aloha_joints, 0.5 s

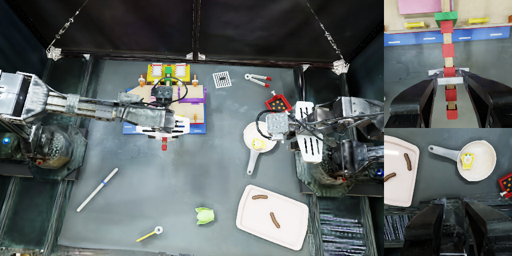R joints -5 -38 34 1 84 -5, 13 -276 234, 0 16 -99, 100 1 1, 20. L joints 3 11 8 13 72 -95, 60 82 124, 21 3 -98, 5 -100 -2, 31. Camera -208 -18 899, 35 2 -94, 6 -100 0
[0.046, 0.194, 0.137, 0.230, 1.249, -1.664, 0.49, -0.089, -0.667, 0.596, 0.014, 1.461, -0.080, 0.31]

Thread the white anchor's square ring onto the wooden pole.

[0.085, 0.195, 0.145, 0.234, 1.229, -1.630, 0.30, -0.089, -0.667, 0.596, 0.014, 1.461, -0.080, 0.33]
